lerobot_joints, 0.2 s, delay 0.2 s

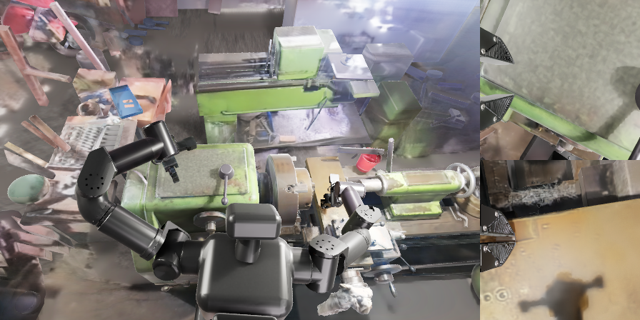R joints -55 -46 69 -48 -78 54 -2, 484 -453 -261, 18 -1 -98, -3 -100 1, 7. L joints 21 129 30 -117 77 67 -41, 386 337 117, 0 0 -100, -84 -55 0, 39. Camera -200 23 1154, 56 2 -83, 7 -100 2
{"right_j1.pos": -55.1, "right_j2.pos": -45.9, "right_j3.pos": 68.6, "right_j4.pos": -48.2, "right_j5.pos": -78.0, "right_j6.pos": 54.2, "right_j7.pos": -1.8, "right_grip.pos": 7, "left_j1.pos": 21.0, "left_j2.pos": 129.1, "left_j3.pos": 30.3, "left_j4.pos": -116.8, "left_j5.pos": 77.3, "left_j6.pos": 67.0, "left_j7.pos": -40.6, "left_grip.pos": 38}

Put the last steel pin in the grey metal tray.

{"right_j1.pos": -53.9, "right_j2.pos": -54.0, "right_j3.pos": 66.2, "right_j4.pos": -62.4, "right_j5.pos": -83.1, "right_j6.pos": 57.7, "right_j7.pos": -7.8, "right_grip.pos": 0, "left_j1.pos": 21.0, "left_j2.pos": 129.1, "left_j3.pos": 30.3, "left_j4.pos": -116.8, "left_j5.pos": 77.3, "left_j6.pos": 67.0, "left_j7.pos": -40.6, "left_grip.pos": 39}
